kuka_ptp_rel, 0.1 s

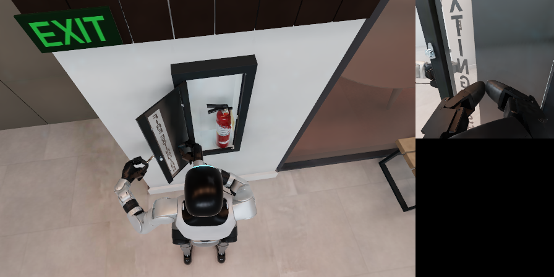R joints -41 -8 52 -9 55 28 -74, 303 117 953, 31 95 -2, 95 -31 -3, 0, tips -10 85 128, -8 91 124, -48 46 59. L joints 5 34 32 14 -32 14 -50, 235 258 926, 14 -97 19, 99 15 -1, 0, tips -1 80 121, 1 86 128, 45 45 60. Camera -199 -20 1946, 48 1 -87, -2 -100 -2

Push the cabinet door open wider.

R: PTP_REL {A1 -0.18, A2 0.28, A3 0.02, A4 0.37, A5 -0.06, A6 0.01, A7 -0.14}
